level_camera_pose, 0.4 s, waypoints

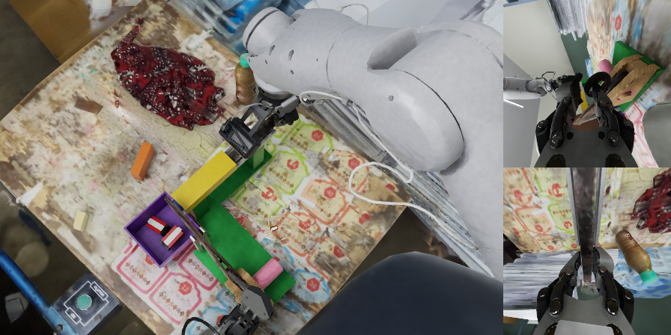R 43 857 394, 0 100 0, -70 0 72, 20. L 13 895 63, 62 24 75, -26 96 -9, 16. Camera 998, 0 95 32, 100 0 0
R511714349500600500430500572020 L503724266562524575474596491016

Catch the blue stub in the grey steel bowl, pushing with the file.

R511714349500600500430500572000 L496723260562529573475595483024
